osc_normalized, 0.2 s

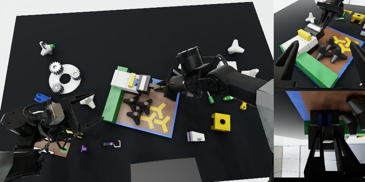R 429 -52 79, 19 60 -78, -95 32 2, 14. L 347 161 181, 38 -92 -9, -93 -38 -4, 75. Camera 230 41 677, 30 -2 -95, -7 -100 0

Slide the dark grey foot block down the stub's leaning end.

[-0.003, -0.014, -0.030, 0.003, 0.002, -0.006, 1.00, 0.000, 0.000, 0.000, 0.000, 0.000, 0.000, -0.62]
